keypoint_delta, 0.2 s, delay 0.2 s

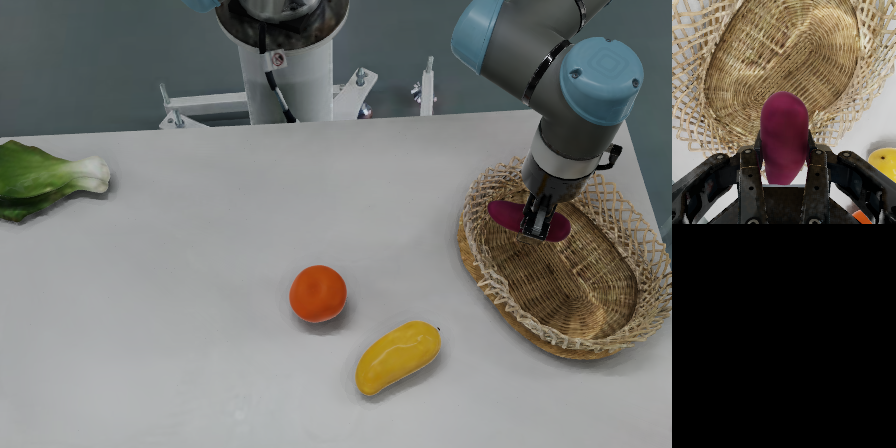R 257 860 454, 0 100 0, -34 0 -94, 41. Camera 973, 0 89 46, 100 0 0

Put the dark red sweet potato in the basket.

R608507514482500466517501539
